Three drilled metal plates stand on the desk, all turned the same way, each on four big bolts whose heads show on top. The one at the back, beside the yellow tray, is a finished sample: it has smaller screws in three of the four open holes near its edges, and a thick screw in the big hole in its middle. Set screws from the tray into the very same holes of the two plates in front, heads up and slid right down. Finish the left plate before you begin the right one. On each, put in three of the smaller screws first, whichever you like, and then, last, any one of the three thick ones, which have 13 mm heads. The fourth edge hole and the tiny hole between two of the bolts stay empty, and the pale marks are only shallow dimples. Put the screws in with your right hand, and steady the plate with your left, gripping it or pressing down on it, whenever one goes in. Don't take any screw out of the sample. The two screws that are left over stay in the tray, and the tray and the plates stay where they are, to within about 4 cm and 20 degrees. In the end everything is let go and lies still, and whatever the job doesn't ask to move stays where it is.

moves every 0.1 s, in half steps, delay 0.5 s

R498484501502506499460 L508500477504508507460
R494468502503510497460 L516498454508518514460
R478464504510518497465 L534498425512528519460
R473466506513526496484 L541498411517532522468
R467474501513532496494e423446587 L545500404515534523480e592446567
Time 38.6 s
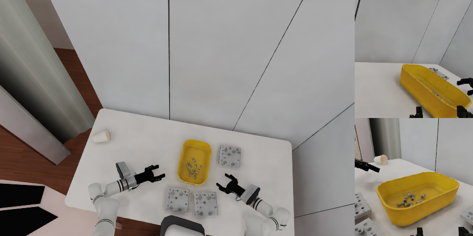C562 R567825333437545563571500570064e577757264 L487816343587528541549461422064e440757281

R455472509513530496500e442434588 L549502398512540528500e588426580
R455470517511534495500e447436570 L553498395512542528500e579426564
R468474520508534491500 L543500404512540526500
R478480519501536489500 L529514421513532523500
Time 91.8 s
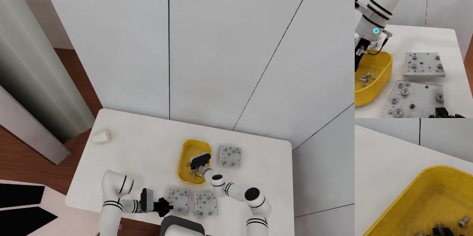C562 R533837362476578557592500538011e578730291 L503825298581559505506500400000e454729306

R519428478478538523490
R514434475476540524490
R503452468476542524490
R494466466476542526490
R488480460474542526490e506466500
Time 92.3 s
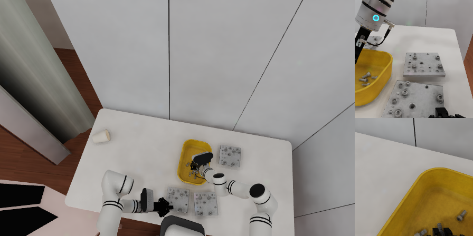C562 R533829358476582553596510528011e581722293 L503825298581559505506500400000e454729306

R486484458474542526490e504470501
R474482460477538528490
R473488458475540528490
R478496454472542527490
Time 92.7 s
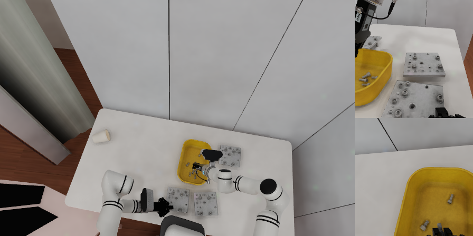C562 R533819350475586544595530495011e586708294 L503825298581559505506500400000e454729306

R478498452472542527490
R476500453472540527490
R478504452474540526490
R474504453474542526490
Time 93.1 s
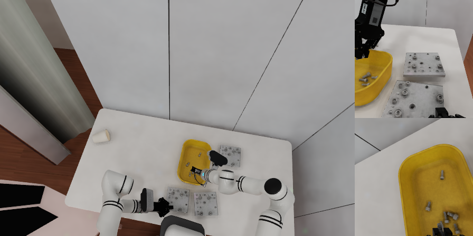C562 R529816341470589535581544460011e588705293 L503825298581559505506500400000e454729306

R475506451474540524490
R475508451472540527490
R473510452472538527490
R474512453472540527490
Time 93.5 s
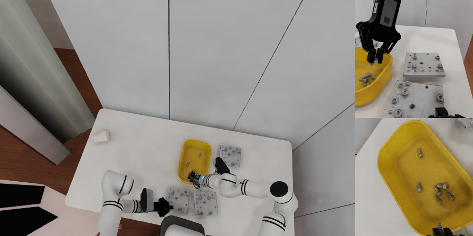C562 R523816330461588527554546429011e593708290 L503825298581559505506500400000e454729306

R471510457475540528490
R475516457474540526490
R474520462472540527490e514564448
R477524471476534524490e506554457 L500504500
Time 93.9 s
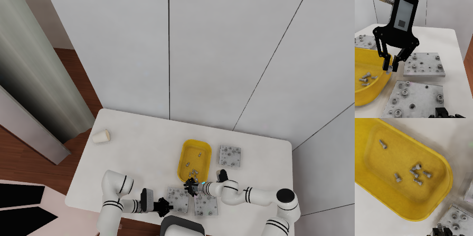C562 R518816321452585523520537409011e599716285 L503825298581559505506500400000e454729306

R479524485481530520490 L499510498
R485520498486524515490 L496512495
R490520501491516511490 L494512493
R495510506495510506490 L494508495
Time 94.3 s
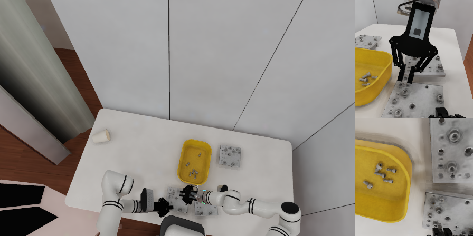C562 R512819312443579523486518403011e604728276 L503825298581559505506500400000e454729306

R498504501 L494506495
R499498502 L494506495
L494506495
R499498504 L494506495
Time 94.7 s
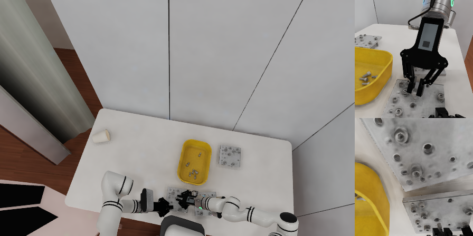C562 R508823309438574525466502406011e604737268 L503826298581558505506501400000e453730306

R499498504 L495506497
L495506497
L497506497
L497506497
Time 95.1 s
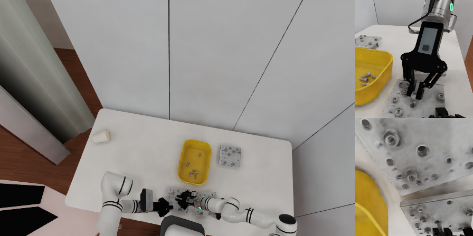C562 R508824309437574525463500407011e603738267 L503826298581558505506501400000e453730306

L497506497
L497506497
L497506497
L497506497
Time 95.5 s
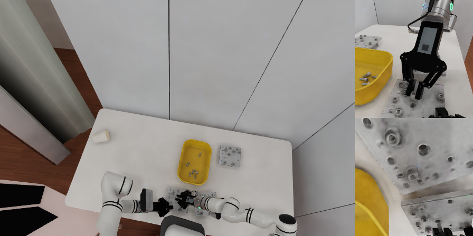C562 R508824309437574525463500407011e603739267 L503826298581558505506501400000e453730306

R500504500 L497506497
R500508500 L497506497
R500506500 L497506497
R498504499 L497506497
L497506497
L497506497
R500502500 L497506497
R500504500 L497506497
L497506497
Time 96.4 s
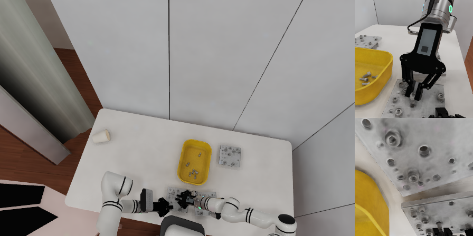C562 R508825310438574526463500407011e603739267 L503826298581558505506501400000e453730306

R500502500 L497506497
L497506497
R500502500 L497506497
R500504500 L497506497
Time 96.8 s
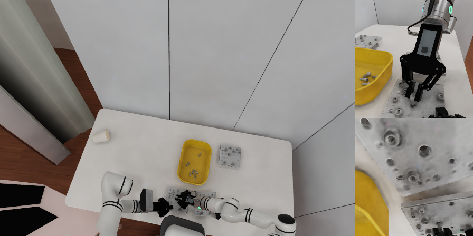C562 R508826310438574526463500407011e603739267 L503826298581558505506501400000e453730306

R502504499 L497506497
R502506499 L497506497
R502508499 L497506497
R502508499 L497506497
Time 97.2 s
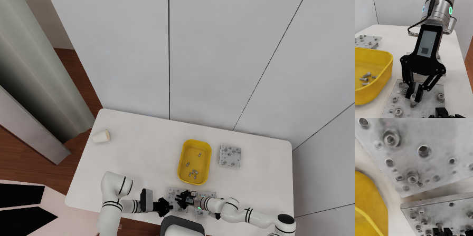C562 R507826310437574525463500407011e602739268 L503826298581558505506501400000e453730306

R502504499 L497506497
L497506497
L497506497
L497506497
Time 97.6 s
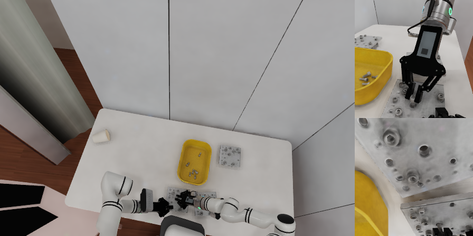C562 R507826310437573526463501407011e602739268 L503826298581558505506501400000e453730306

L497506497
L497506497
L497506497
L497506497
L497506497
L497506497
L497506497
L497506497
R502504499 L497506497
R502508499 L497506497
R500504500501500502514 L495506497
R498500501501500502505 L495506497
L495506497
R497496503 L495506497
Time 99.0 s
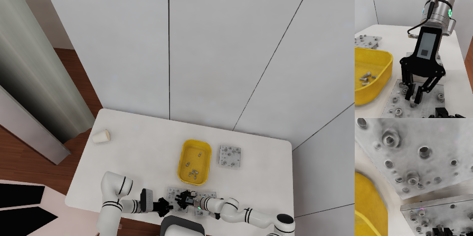C562 R507827310437574526463500407012e602739268 L503826298581558505506501400000e453730306

R497496503 L495506497
R497496503 L495506497
R497496503 L495506497
L495506497
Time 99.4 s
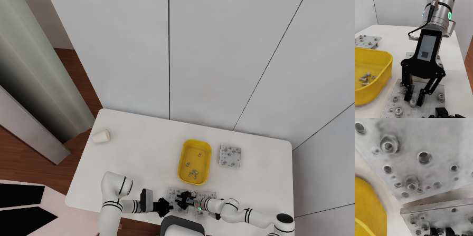C562 R508828309437574525463500407018e602739268 L503826298581558505506501400000e453730306

L495506497
R506486500504490491500 L495506497
R513472500510482483500 L495506497
R525468520517472472500 L495506497
R537476533517466464500 L495506497
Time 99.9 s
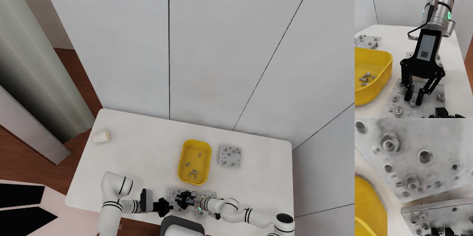C562 R508828309437573525463500407016e602739269 L503826298581558505506501400000e453730306

R541474555520462461500 L498502501
R541476563522462460500 L502498501
R542480571522462460500 L516482499
R540482572522462460500 L530466497
R538484574520464461500 L568462497
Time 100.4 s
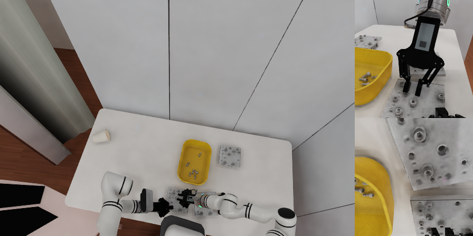C562 R511823311445580522478511403016e601733274 L503826298581558505506501400000e453730306

R538486574520462461500e438448539 L593470496
R535490571520464461500e438458531 L606482486
R531488572520462463500 L606490484
R529494564520462461500 L603498482
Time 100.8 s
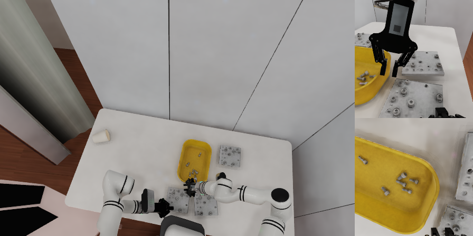C562 R519819323463590522512527405016e593717288 L504825297580560504506500400000e456728306

R533500561520464461500 L599504483
R525504555518460461500 L578516488
R524506553518462461500 L555526490e504528486
R517514545520462461500 L530516495e485522498
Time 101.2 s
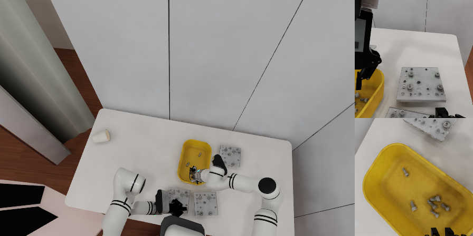C562 R528817339483594528546533417016e582708295 L522821295580559505507500400000e467723306

R514518540520462461500 L509500502
R506524527517464464500 L506492507
R502528520516466468500 L508490506
R499528511512472476500 L507492504e474506510
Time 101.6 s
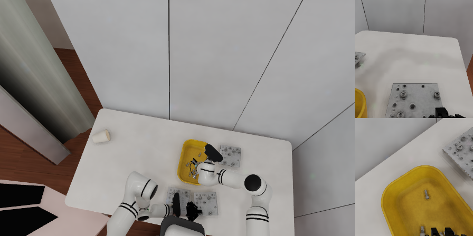C562 R535817352501592539575526438016e571707298 L539824292580560505506500400000e476723302

R497524505509478481500 L507492504e470506511
R501514502505490488500 L498498509
R499506498 L505496503
L504496499
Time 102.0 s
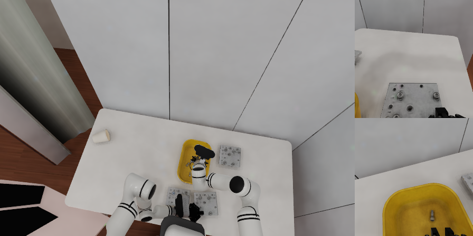C562 R539821360513584553592509463016e561712298 L540826291580560505506500400000e474725302

L504498499
hold
hold
hold
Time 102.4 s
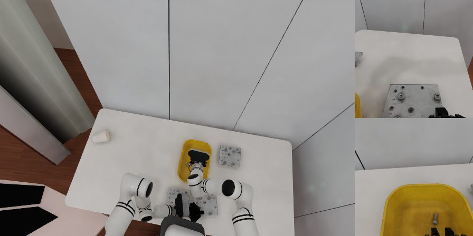C562 R538824361515579559597501475016e556717297 L541825292580559505506500400000e472726303

hold
hold
R504518513
R508534527
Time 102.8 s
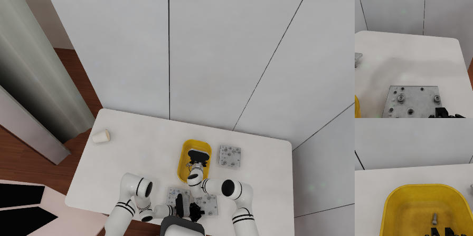C562 R539824361515579559597500475016e556717297 L541825292581559505506500400000e471726303

R504530513
R500528506
R501528512
R503528512
R500526506
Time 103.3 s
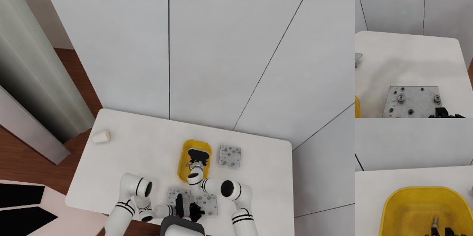C562 R540826364516578560597499475016e555719297 L541825292581559505506500400000e471726303

R498516501
R498512501
R499512504
R501514504
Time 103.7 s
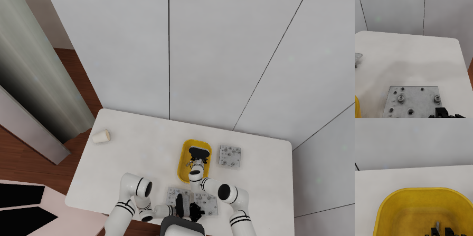C562 R541831368516578560597499475016e554725295 L541825292581559505506500400000e471726303

R498516501
R496514501
R498510501
R498508499501500502495
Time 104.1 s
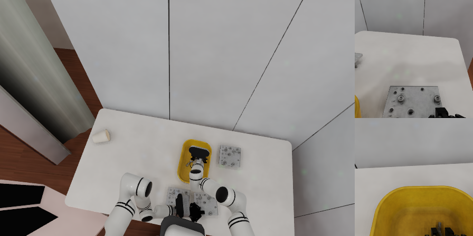C562 R541833369516579560597499475016e552729293 L541825292581559505506500400000e471726303

R497508497501500502495
R497506497500498500485
R499504498500498500487
R500502500498500501491
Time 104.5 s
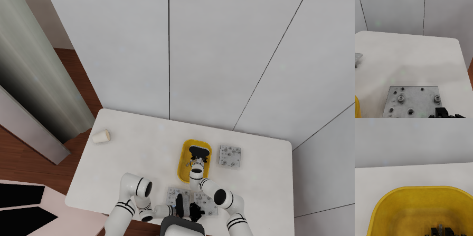C562 R541835371516579560597499475016e551732291 L541825292581559505506500400000e471726303

R499502498498500501491
R499502498501502502491
hold
hold
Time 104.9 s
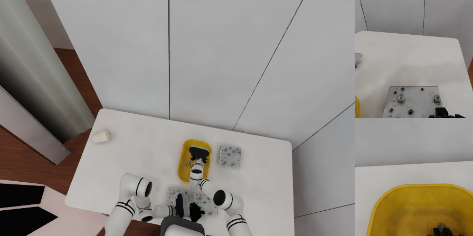C562 R541836370515578560597500475010e551733291 L541825292581559505506500400000e471726303

hold
hold
R499484496499502502491
R496468493497504505491
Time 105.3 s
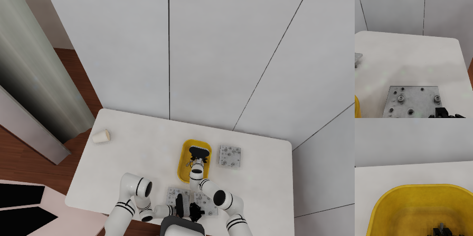C562 R541836371515579560597500475010e551733291 L541825292581559505506500400000e471726303

R497438488494510514491
R500418485490518524491 Le479506506
R508414479486524531491 Le475506507
R511420468482528537491 L493502504
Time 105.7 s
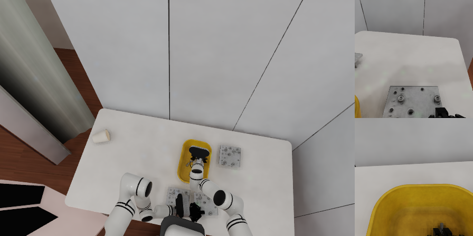C562 R541836370515579559597500475010e552731291 L541825292581559505506500400000e471726303

R518442455478528538491
R523458452476530538491
R525474443476534538491
R522478441478534538491 Le478508504
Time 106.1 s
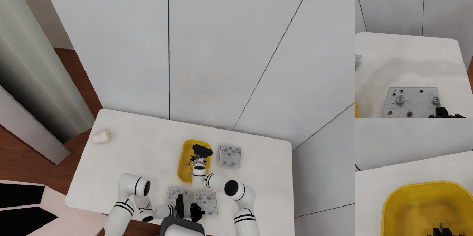C562 R538826363508586551593512466010e561718297 L542825291581559505506500400000e469726304

R525486436477534536491 Le476508505
R526490438477538534491 L496502501
R525494436480540533491e574496453
R523496435483540534491
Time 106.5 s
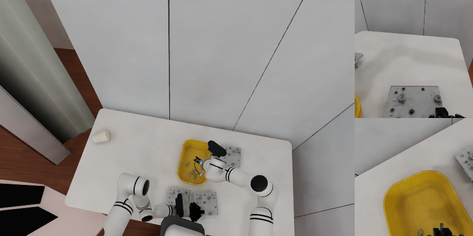C562 R538816352490593535578529445010e579706296 L541825292581559505506501400000e468726304

R525498436487540535491
R526502438489542534491 Le482508501
R521506438491542534491 Le480508502
R518508441491544534491 L496502501
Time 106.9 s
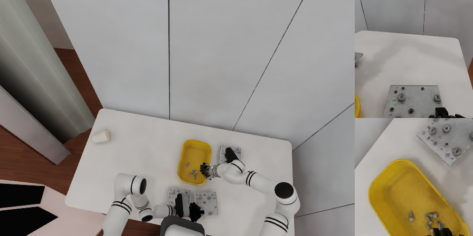C562 R540813338472593524552536422010e596705288 L541825292581559505506500400000e466727305

R517516445491542534491
R516522449492542536491
R509540454491538534491 L499504498
R502554456486532529491 L494512495
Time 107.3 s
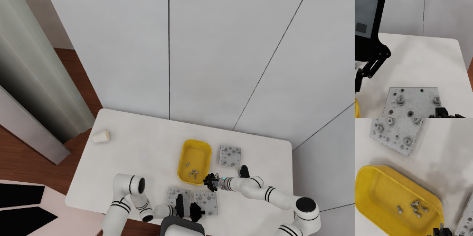C562 R543813325455586527518537409009e610708275 L542825292581559505506500400000e464727305

R492550473488522524491 L493514496
R486544487492514517491 L494510493
R487528491495508510491 L496506495e483510499
R490508495 L497506497e485508500
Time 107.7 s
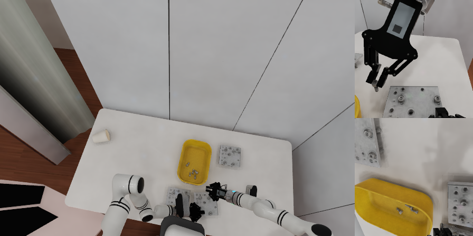C562 R545814317444573539483535408009e619719255 L541825292581559505506500400000e463727305

L494506500
L494506500
L494506500
L494506500
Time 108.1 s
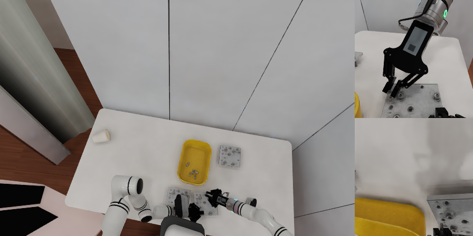C562 R545823313440568543465527410009e616734240 L541826291581558505506501400000e462729305

L496506501
L496506501
L496506499
L496506499
L496506499
L496506499
L496506501
R501502502 L496506501
R501504502 L496506499
R498504501 L496506499
R498504501 L496506499
L496506501
R500502500 L496506501
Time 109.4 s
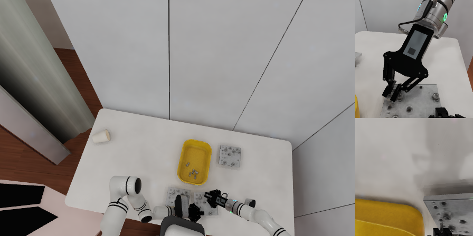C562 R544824313440567543465526410009e616736239 L541826291581558505506501400000e461730305

L496506499
R500502500 L496506499
R500504500 L496506499
L496506499
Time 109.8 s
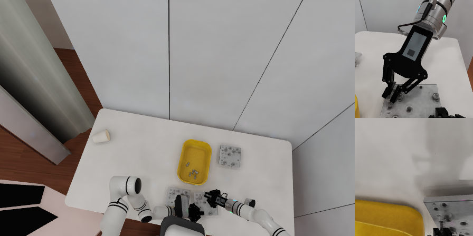C562 R544825313440567543465526410009e615737239 L541826291581558505506501400000e461730305

L496506499
R501502498 L496506501
R502504499 L496506501
R500504500 L496506499
R500504500 L496506499
